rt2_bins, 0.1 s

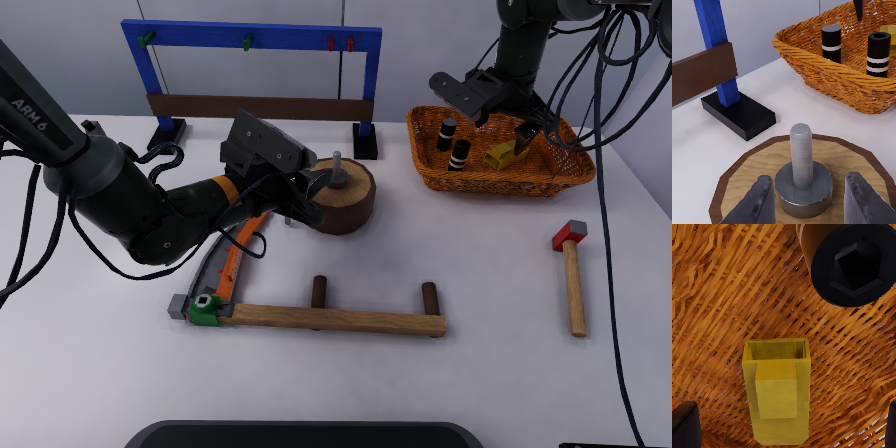R 497 -306 86, 17 -24 -96, 85 53 1, 79. L 363 1 109, 69 -68 -26, -70 -71 1, 31. Camera -19 -18 439, 65 -3 -76, 0 -100 3

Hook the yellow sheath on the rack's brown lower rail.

0 128 128 128 128 128 128 56 128 128 128 128 128 128 175
